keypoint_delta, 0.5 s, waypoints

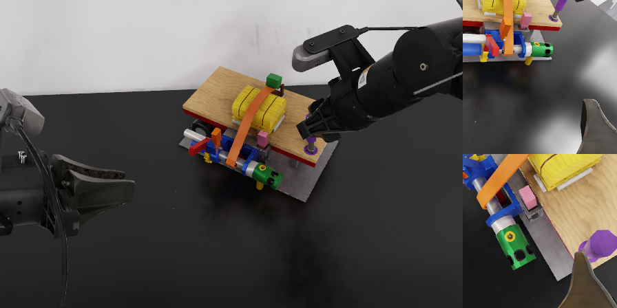R 117 403 374, -26 86 44, 87 1 50, 32. L -133 340 230, 77 50 40, 60 -36 -71, 22. Camera 567, -2 78 62, 100 3 0

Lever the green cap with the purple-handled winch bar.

R535477440498501497507501499 L500500500503499496497502503
